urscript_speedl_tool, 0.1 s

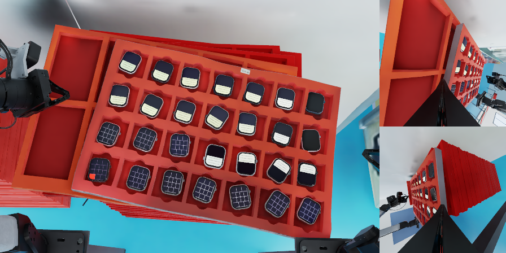R 377 847 205, -64 55 53, 53 82 -21, 0. L -265 791 318, 56 77 29, 78 -61 11, 0. Camera 850, 0 95 30, 100 0 0

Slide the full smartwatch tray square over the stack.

speedl(in_tool([-0.055, 0.065, 0.104, 0.17, -0.49, 0.37]), a=5) # right
rq_move(255) # right
speedl(in_tool([-0.024, -0.029, 0.122, 0.01, -0.40, -0.09]), a=5) # left
rq_move(255) # left
